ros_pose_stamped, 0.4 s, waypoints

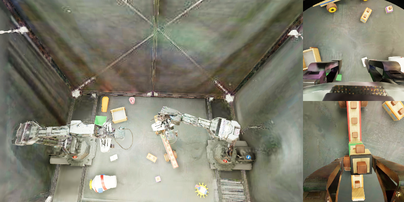R 100 -80 159, -23 -10 -97, -36 93 -1, 42. L 20 214 231, 2 -30 -95, -100 -4 -1, 50. Camera -219 11 1244, 44 0 -90, 3 -100 2
right_pose: {position: {x: 0.0998, y: -0.0798, z: 0.1586}, orientation: {x: 0.182, y: -0.975, z: 0.027, w: 0.125}}
right_gripper: {position: 0.0418}
left_pose: {position: {x: 0.0196, y: 0.2144, z: 0.2313}, orientation: {x: 0.713, y: -0.684, z: 0.115, w: 0.103}}
left_gripper: {position: 0.0502}

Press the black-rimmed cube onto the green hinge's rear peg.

right_pose: {position: {x: 0.0994, y: -0.0858, z: 0.1431}, orientation: {x: 0.183, y: -0.974, z: 0.031, w: 0.131}}
right_gripper: {position: 0.0000}
left_pose: {position: {x: 0.0197, y: 0.2144, z: 0.2315}, orientation: {x: 0.714, y: -0.683, z: 0.115, w: 0.103}}
left_gripper: {position: 0.0511}
